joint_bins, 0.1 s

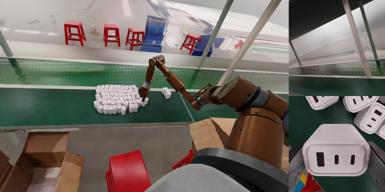R joints -65 51 103 -90 47 110 -26, 644 -554 133, 1 1 -100, 56 -83 0, 43. L joints 64 61 -69 -117 50 49 -58, 691 458 507, 97 0 24, 8 -94 -34, 84. Base. Head -40 45. Camera 150 -35 787, 52 -54 -66, -61 -77 15

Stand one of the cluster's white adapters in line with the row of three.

120 126 142 132 128 128 141 121 128 128 128 128 128 128 128 254 128 128 128 128 128
